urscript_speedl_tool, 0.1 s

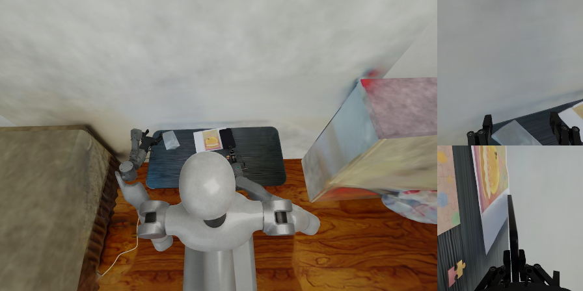R 44 1181 609, -18 24 95, -5 -97 24, 9. L -356 1002 603, 24 26 94, 97 -3 -24, 70. Camera 1228, -2 88 47, 100 2 0

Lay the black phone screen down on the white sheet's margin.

speedl(in_tool([0.008, 0.036, 0.000, 0.10, 0.02, 0.01]), a=5) # right
rq_move(185) # right
speedl(in_tool([0.000, 0.000, 0.000, 0.00, 0.00, 0.00]), a=5) # left
rq_move(0) # left
